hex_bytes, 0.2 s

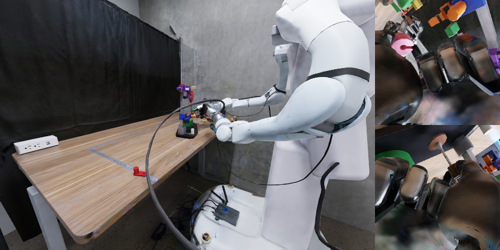R 70 189 954, -42 50 -76, 88 1 -48, 12, tips -19 -150 240, -19 -173 241, -5 -143 145, 21 -137 143, 37 -147 131. L 121 168 840, -27 52 81, -39 -83 40, 29, tips -43 147 230, -43 188 229, -20 155 132, 0 156 130, 15 166 116. Camera 294, 0 26 97, 100 0 0

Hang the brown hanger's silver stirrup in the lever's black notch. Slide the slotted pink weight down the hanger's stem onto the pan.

78F7F388B7E17FA7D3FFF80080080080080080080080080080080080080080080080B7FF7FF800800800FFF800800800800800800800800800800800800800800800
